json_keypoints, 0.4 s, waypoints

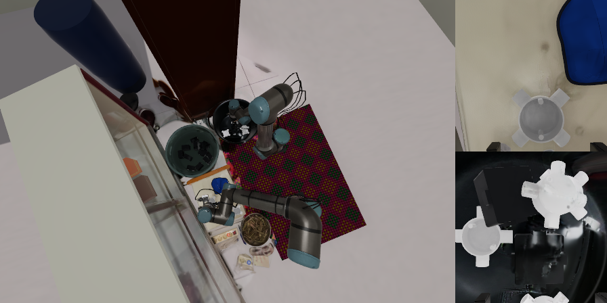R 249 -542 140, 2 8 -100, 2 100 8, 87. L 610 48 292, -1 -6 -100, -100 8 1, 76. Camera 450 -31 1459, -6 -21 -98, -95 30 -1
{"right": {"points": [246.9, -552.3, 259.7, 248.2, -595.8, 135.6, 250.1, -488.7, 144.7]}, "left": {"points": [611.8, 55.5, 411.4, 562.2, 52.1, 292.1, 658.0, 44.3, 291.2]}}

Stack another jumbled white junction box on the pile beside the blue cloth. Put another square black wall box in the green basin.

{"right": {"points": [247.0, -536.3, 172.4, 249.0, -585.8, 50.7, 251.3, -478.6, 54.4]}, "left": {"points": [611.4, 36.0, 350.4, 560.4, 33.6, 231.8, 655.7, 27.1, 229.4]}}
